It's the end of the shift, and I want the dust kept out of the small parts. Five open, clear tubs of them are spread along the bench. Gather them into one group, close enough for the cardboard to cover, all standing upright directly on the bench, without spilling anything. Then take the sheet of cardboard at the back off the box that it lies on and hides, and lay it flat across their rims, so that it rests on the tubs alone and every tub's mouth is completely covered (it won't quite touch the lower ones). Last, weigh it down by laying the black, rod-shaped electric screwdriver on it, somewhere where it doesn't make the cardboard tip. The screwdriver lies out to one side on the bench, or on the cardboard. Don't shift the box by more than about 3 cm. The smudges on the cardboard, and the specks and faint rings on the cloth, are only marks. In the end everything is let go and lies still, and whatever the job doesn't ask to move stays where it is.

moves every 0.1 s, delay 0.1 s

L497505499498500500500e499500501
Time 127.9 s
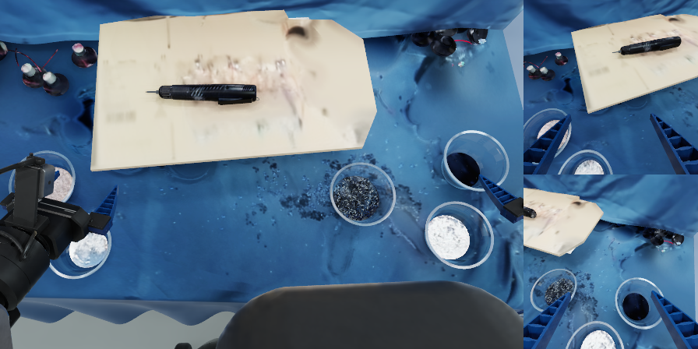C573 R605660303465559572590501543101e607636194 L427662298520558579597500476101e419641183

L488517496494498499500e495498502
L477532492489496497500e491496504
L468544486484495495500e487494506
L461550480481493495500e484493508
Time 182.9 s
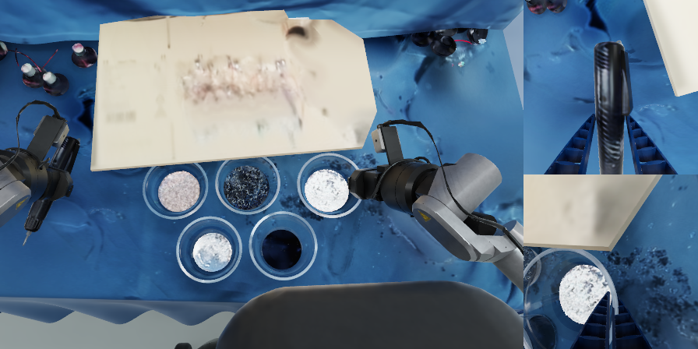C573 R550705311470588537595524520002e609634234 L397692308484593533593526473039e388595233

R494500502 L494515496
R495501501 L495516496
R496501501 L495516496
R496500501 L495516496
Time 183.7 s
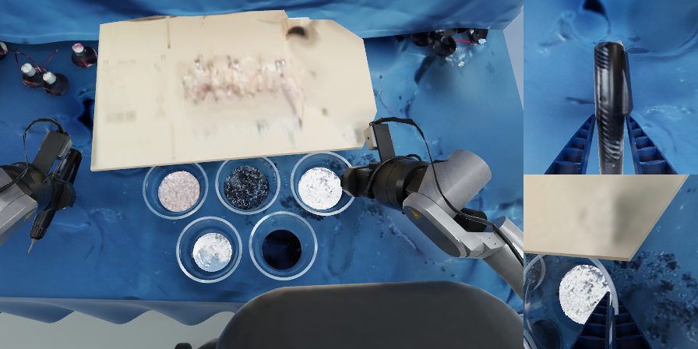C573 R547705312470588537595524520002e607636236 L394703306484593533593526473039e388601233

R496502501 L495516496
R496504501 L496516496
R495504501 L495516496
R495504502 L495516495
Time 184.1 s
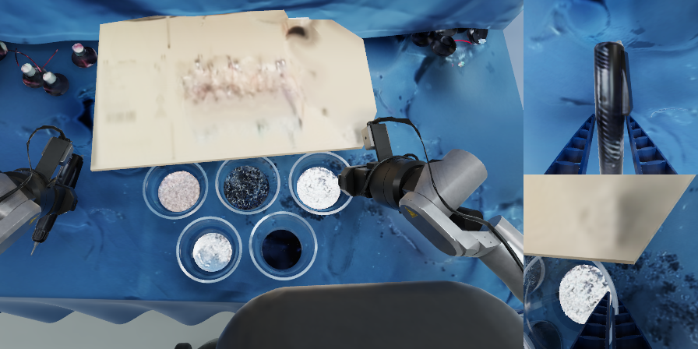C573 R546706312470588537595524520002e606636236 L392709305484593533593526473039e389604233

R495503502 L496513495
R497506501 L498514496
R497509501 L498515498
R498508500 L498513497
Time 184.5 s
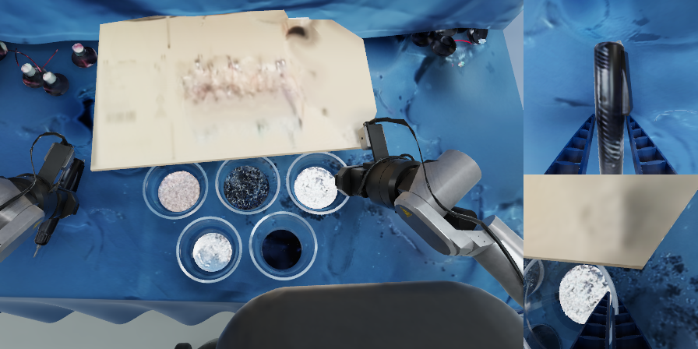C573 R545708313470588537595524520002e605637237 L391714304484593533593526473039e390608233

R498508499 L499512498e504512499
R498511500 L499514498
R498508499500500500530 L500510498499499500516
R499503499500500500530 L499504499499499500516
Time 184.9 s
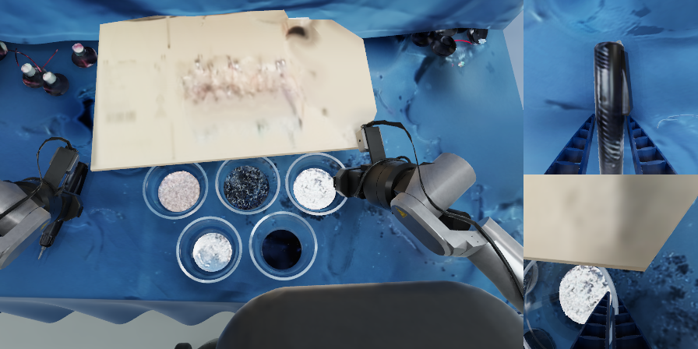C573 R545712313470588537595524520006e604639236 L391719304483593532593526473039e391611233

R499501499500500500522 L500502499500500500513
L500503497
L500503496
L500503497
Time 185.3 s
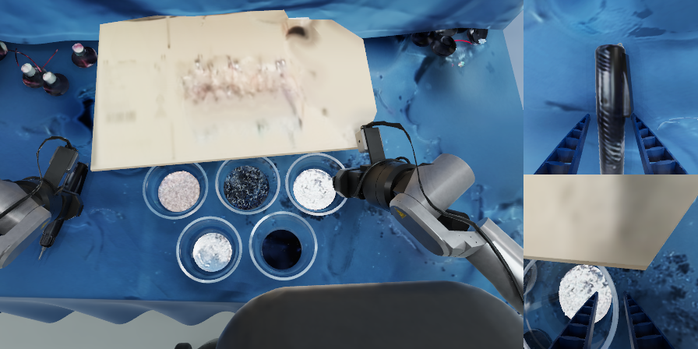C573 R545712313470588537595524520031e603639236 L391719305484593533593526473053e392612233

L500502498
R500497498 L501496496
R501494497 L502490494
R503493497 L501486495
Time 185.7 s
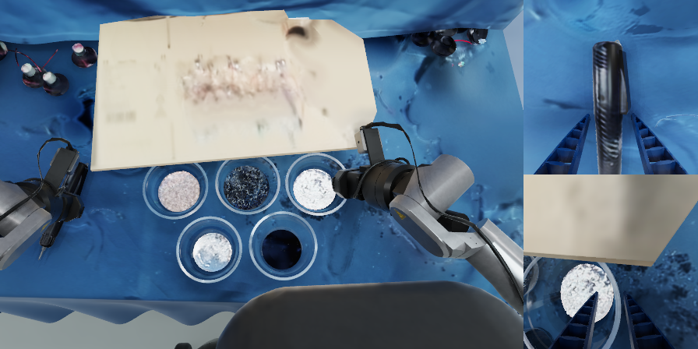C573 R544712313470588537595524520031e604639236 L391718303484593532593526473053e391611233

R504492498 L501486496
R504493498 L501487496
R504494498 L501488496
R503494498 L501489496
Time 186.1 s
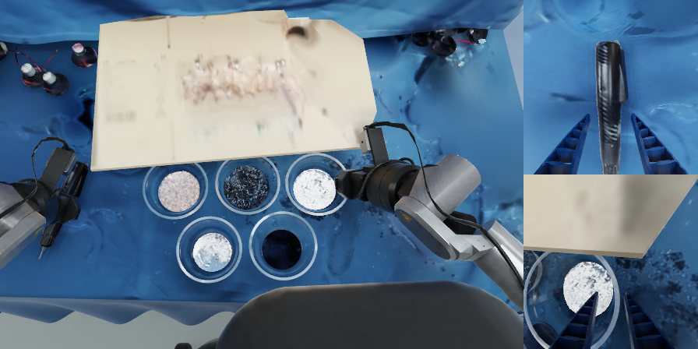C573 R545709312470588537595524520031e605638235 L392713302483593532593526473053e389607231

R502494498 L501490496
R502495498 L501492497
R503496498 L500492497
R502497499 L500495498
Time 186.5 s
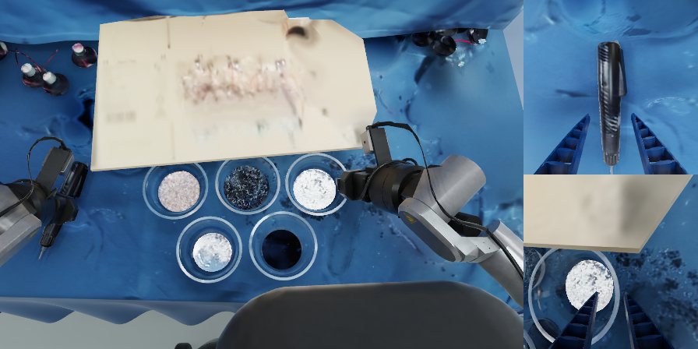C573 R546707311470588537595524520031e607637234 L393709301483593532593526473053e388604230

R502496499500500500508 L499498499
R502495498500500500508
R503495498499500500505
R503495498
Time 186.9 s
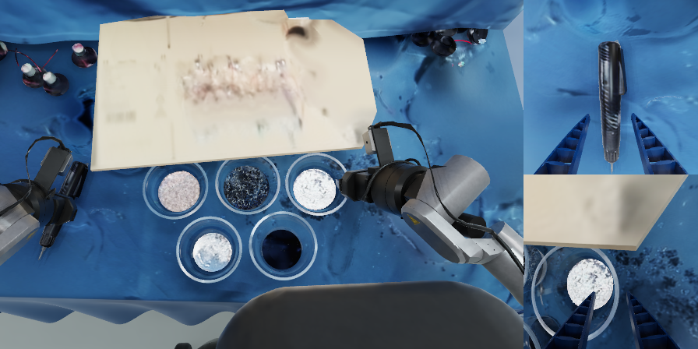C573 R546705310470588537595524520039e607636234 L392708300483593532593526473053e388603229

R503495500e500501497
R502495500e500502496
R502495498
R502495498
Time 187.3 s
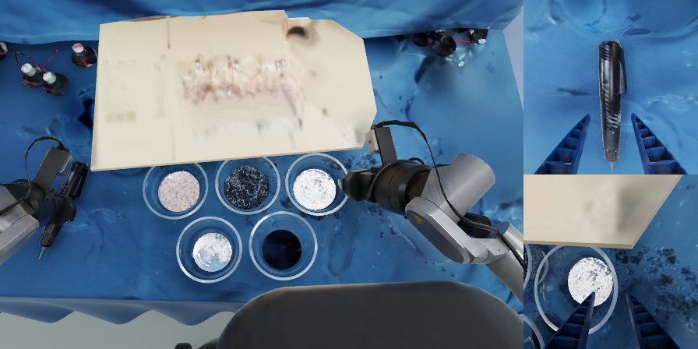C573 R547704309469588536595524520039e608636233 L392708300483593532593526473053e388603229

R503496498
R502496498
R502495499
R502495499
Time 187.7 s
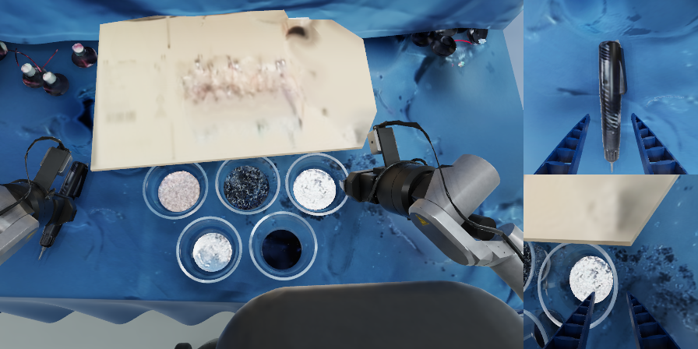C573 R547702308469588536595524521039e609635233 L392708300483593532593526473053e388603229

R503495499
R502497499
R502499499
R501500499
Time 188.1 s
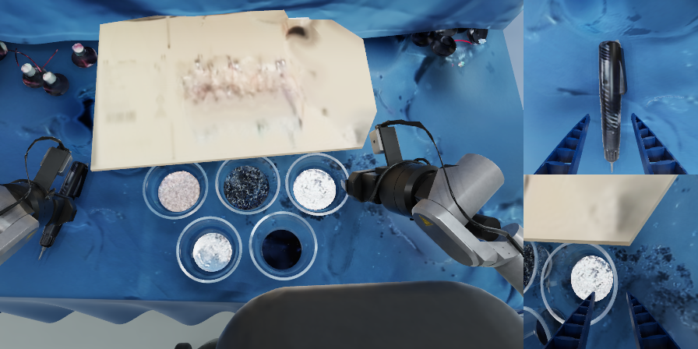C573 R548701308469588536595524521039e609635232 L392708300483593532593526473053e388603229

hold
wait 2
R501498502502503505500 L504498501502497495500
R502497503503507511500 L507496501504495489500
R504499502503508513500 L506495501505493486500
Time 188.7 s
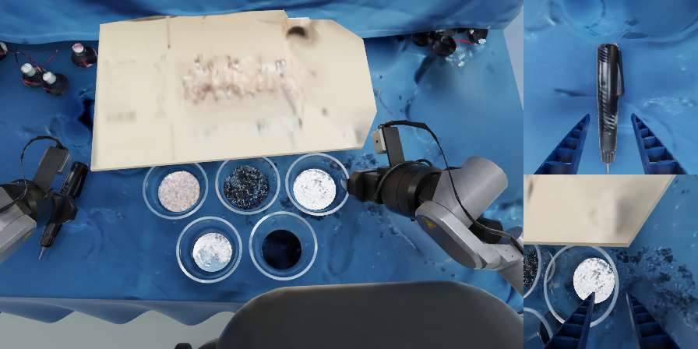C573 R548700309466585539594529518039e610635230 L394707301488593534595521476053e387602228

R505500502502508513500 L505495501505492484500
R505500502502508513500 L506495501506492484500
R505500503503508513500 L506494501506492484500
R505500502503508513500 L507495500505492484500
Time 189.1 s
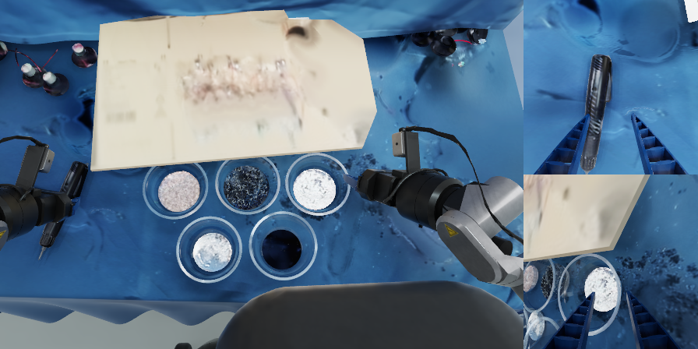C573 R548699310454575547588547510039e612635221 L398705301507591541599499487053e386598224

R504500501502508514500 L505494501506491484500
R504500502502508514500 L506495501506491483500
R505501503503509513500 L506495500505491483500
R505500502503509513500 L508496500505491483500
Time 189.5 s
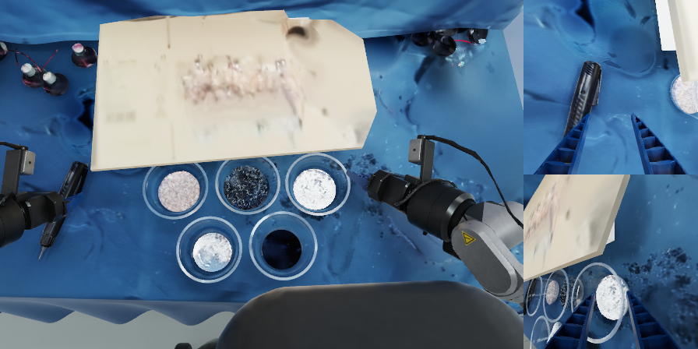C573 R549697312446563556577564503039e612635215 L402702302523583550597475497053e385599219

R504500501502508513500 L508496500506491483500
R504501502502508513500 L508495500506491482500
R503502502502508513500 L507495500506491482500
R504501502502509513500 L507495501506491482500
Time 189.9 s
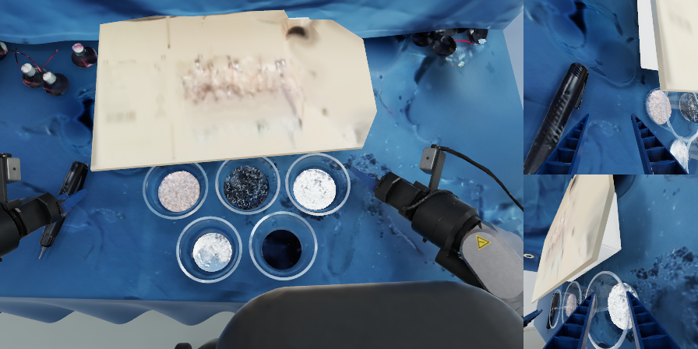C573 R550696313442549565563577499039e610637209 L405699303536571560587451505053e387610210

R505499503502509514500 L508495501506491482500
R504500502502508514505 L508494502506491483500
R505500503503509514505 L508495502506491483500
R504499503503509514500 L508495502506492483495
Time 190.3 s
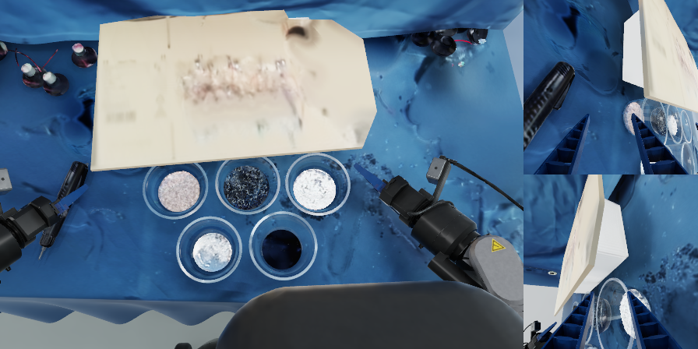C573 R551696314441534573547588497042e599644203 L409697304544555571571430510053e393621204

R504499503502509514500 L507495501506492483495
R504499504502509514500 L507495502506491483500
R504499503503508514500 L507496502506491482500
R503499503503508514500 L507496502506492482500
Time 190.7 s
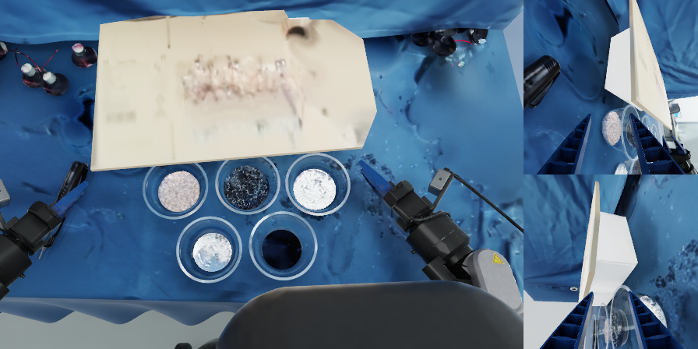C573 R552695315445519581528596496043e587650201 L412694304547537580549414511049e400631201

R503499504503508514500 L506495503507492483500
R502499504503508514500 L507495504507492483500
R503498504503508514500 L507496503506492483500
R505496507502505508500e497502505 L505497503505494487500
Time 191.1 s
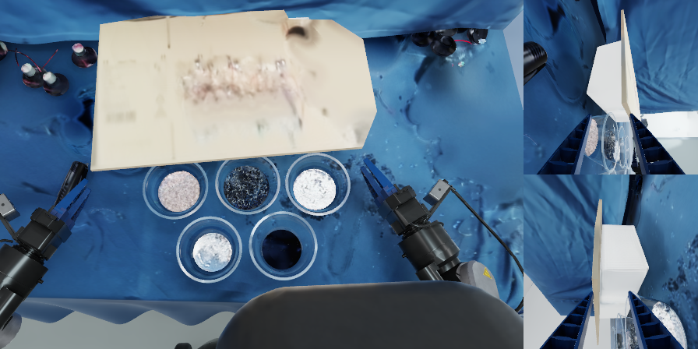C573 R553694316452505587507600499043e577653202 L415692305544518588524403507049e407639200

R508495510500503503500e510499505 L503498502503495491500
R507495510 L503498502503496493500
R505495509500500501500 L503498501503497494500
R505495508 L503499501502498495500
